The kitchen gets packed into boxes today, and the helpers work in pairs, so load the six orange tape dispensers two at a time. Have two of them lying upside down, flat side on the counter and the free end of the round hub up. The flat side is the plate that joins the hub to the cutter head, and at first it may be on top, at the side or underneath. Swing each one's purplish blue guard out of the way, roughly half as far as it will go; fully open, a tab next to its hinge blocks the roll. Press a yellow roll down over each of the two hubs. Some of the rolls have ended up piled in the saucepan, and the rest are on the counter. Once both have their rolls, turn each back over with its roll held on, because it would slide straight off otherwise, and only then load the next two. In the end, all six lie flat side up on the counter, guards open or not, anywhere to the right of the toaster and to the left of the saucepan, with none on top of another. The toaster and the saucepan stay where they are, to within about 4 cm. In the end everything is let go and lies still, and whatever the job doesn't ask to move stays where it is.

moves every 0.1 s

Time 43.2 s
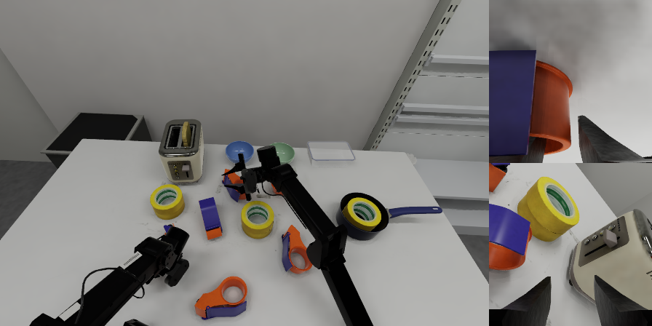C546 R482667390407535508478427565036 L426695321447581526454499411025

R500507498497499500500
R500508498497499500500
R500506499
R500504499
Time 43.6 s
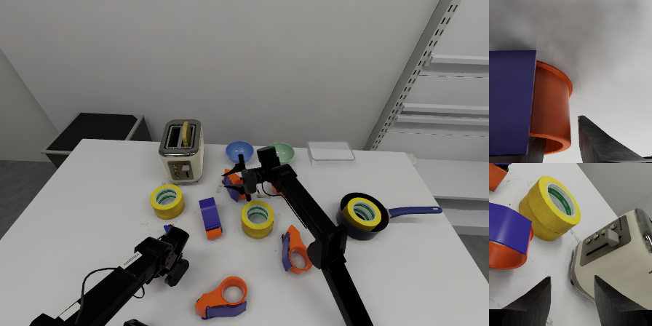C546 R482668389407536508478427565036 L426695321447581526454499411025

R500504499
R500507499497499499500
R500507499497499499500
R500511498496499499500
